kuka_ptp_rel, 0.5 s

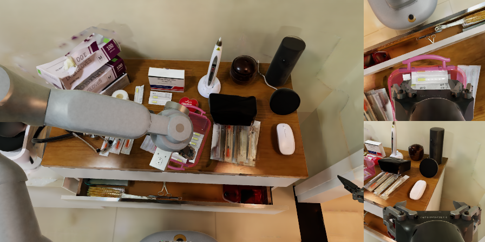R joints -144 48 110 121 55 -32 -49, 294 -463 165, 73 31 -60, 37 -93 -3, 102. L joints 137 67 -89 -115 11 -16 59, 375 16 30, 15 -3 -99, 36 93 2, 81. Camera 91 -9 852, 44 1 -90, 3 -100 0

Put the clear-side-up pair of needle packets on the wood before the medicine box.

L: PTP_REL {A1 -2.26, A2 -0.46, A3 -1.33, A4 0.17, A5 -2.81, A6 -1.87, A7 1.16}
L: GRIP(75.7)
